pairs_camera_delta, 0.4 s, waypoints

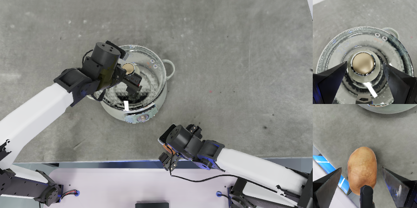R 60 140 882, -29 5 96, 68 -69 25, 81. L -88 -100 810, 35 -23 91, 83 53 -19, 69. Camera 913, 0 -34 -94

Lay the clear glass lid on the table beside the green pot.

R: position x=-1 y=+0 z=+5 rotation rx=+0.1 ry=-0.1 rz=+0.7 grip=-56 | L: position x=+2 y=-2 z=+5 rotation rx=+0.3 ry=+0.2 rz=-0.1 grip=-56
